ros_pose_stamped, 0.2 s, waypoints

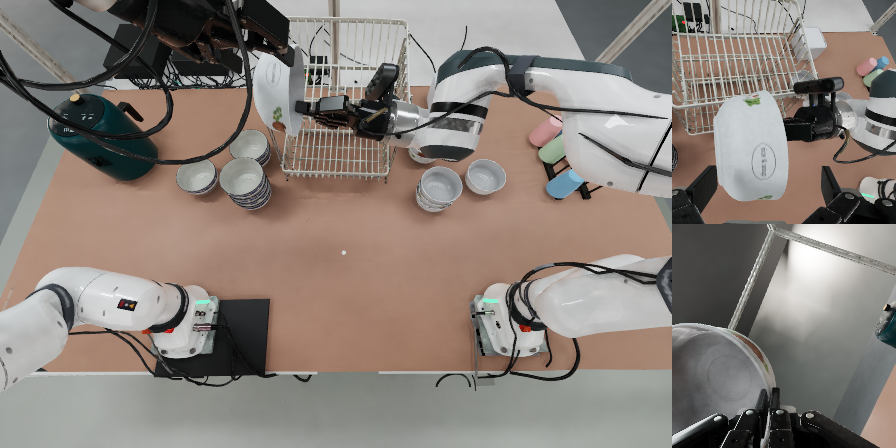R 347 90 535, 4 97 22, 41 18 -89, 7. L 281 117 679, 38 -44 -82, -31 -89 33, 89. Camera -55 18 936, 36 1 -93, -1 -100 -2
right_pose: {position: {x: 0.3471, y: 0.0896, z: 0.5348}, orientation: {x: -0.614, y: -0.116, z: -0.176, w: 0.761}}
right_gripper: {position: 0.0070}
left_pose: {position: {x: 0.2810, y: 0.1166, z: 0.6786}, orientation: {x: 0.946, y: -0.115, z: 0.224, w: 0.204}}
left_gripper: {position: 0.0892}

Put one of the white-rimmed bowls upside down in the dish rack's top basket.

right_pose: {position: {x: 0.3470, y: 0.0896, z: 0.5349}, orientation: {x: -0.614, y: -0.117, z: -0.175, w: 0.760}}
right_gripper: {position: 0.0003}
left_pose: {position: {x: 0.2858, y: 0.1200, z: 0.6722}, orientation: {x: 0.946, y: -0.115, z: 0.223, w: 0.206}}
